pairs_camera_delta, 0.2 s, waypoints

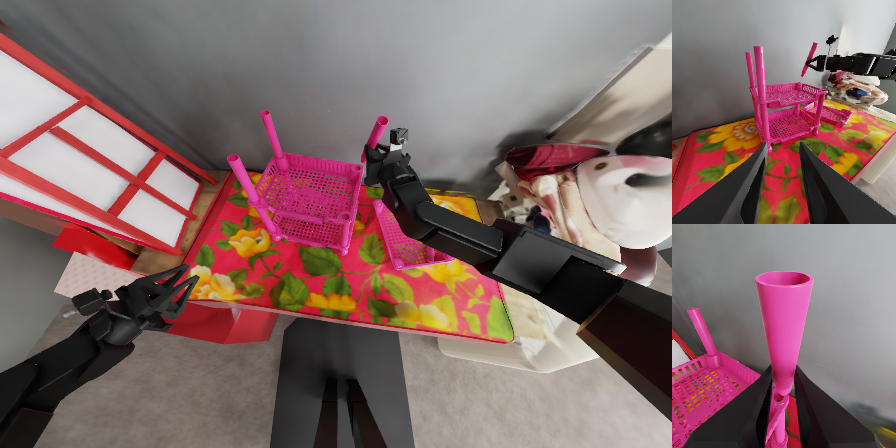R 91 -193 480, -33 -81 48, 94 -28 17, 23. L -310 106 392, 61 -65 45, 79 53 -31, 36. Base. Camera 671, 0 -51 -86

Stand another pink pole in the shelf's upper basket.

R: position x=-3 y=+3 z=+7 rotation rx=+0.0 ry=+0.0 rz=+0.2 grip=-23 | L: grip=-1 | base forward=+0 left=+0 turn_left=+0.0
